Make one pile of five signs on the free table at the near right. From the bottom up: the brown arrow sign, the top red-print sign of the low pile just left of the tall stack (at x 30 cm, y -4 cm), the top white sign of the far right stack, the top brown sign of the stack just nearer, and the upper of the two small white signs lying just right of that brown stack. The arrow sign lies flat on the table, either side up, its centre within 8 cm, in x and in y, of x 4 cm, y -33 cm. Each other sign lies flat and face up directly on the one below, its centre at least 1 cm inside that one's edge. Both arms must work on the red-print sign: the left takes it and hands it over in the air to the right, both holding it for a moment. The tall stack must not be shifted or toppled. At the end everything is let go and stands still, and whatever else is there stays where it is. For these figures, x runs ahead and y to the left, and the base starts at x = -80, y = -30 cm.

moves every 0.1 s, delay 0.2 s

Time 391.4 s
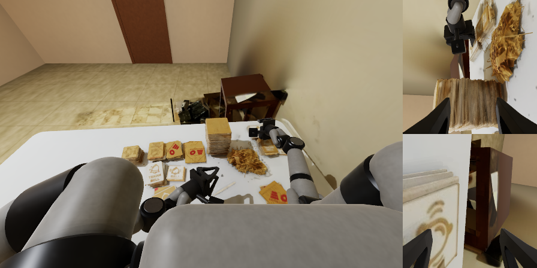C546 R582636400482549585490413547059e573598275 L516615314575520562500595469039e415567247

hold
R501505499
R501508499498500499500
R500507498
R500506497
R506506497
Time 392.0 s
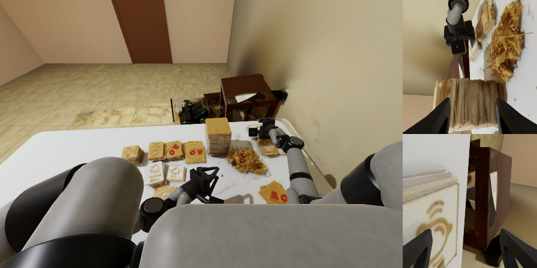C546 R582636401482548586489412547059e573597275 L516615314575520562500595469039e415567247

R512506497
R515505497
R516506495
R517506495
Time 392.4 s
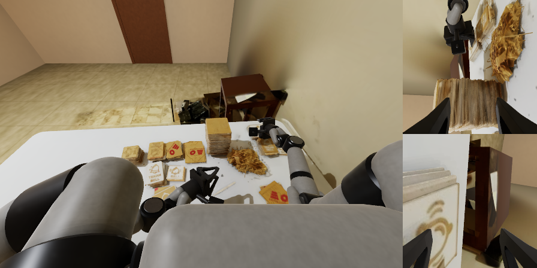C546 R583636401481549585489413547059e574597276 L516615314575520562500595469039e415567247

R513506495
R512506495
R513506495
R515506495
